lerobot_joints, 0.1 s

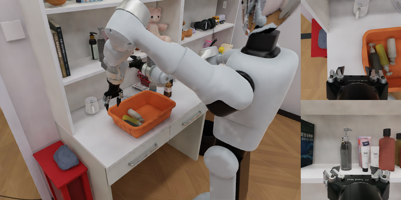R joints 3 69 -57 95 67 3 78, 702 -37 402, 99 -10 6, -10 -99 -1, 86. L joints -63 -61 123 -92 -160 37 -25, 564 199 230, 26 -4 -96, -17 -99 0, 62. Camera -159 778 835, 54 -66 -53, -78 -63 0
{"right_j1.pos": 3.3, "right_j2.pos": 68.6, "right_j3.pos": -57.3, "right_j4.pos": 94.9, "right_j5.pos": 67.3, "right_j6.pos": 3.5, "right_j7.pos": 77.9, "right_grip.pos": 85, "left_j1.pos": -62.7, "left_j2.pos": -60.8, "left_j3.pos": 122.8, "left_j4.pos": -92.4, "left_j5.pos": -159.6, "left_j6.pos": 37.0, "left_j7.pos": -24.6, "left_grip.pos": 61}

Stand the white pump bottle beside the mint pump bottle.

{"right_j1.pos": -0.3, "right_j2.pos": 65.8, "right_j3.pos": -55.4, "right_j4.pos": 98.3, "right_j5.pos": 66.1, "right_j6.pos": 2.6, "right_j7.pos": 78.5, "right_grip.pos": 86, "left_j1.pos": -62.7, "left_j2.pos": -60.8, "left_j3.pos": 122.8, "left_j4.pos": -92.4, "left_j5.pos": -159.6, "left_j6.pos": 37.0, "left_j7.pos": -24.6, "left_grip.pos": 59}
